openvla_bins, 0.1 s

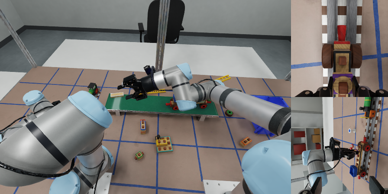R -109 -20 723, -91 29 29, 41 62 66, 73. L -497 206 889, 0 68 73, 98 14 -13, 31. Camera 897, 1 -67 -74

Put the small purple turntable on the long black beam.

128 128 128 128 128 128 210 128 128 128 128 128 128 1
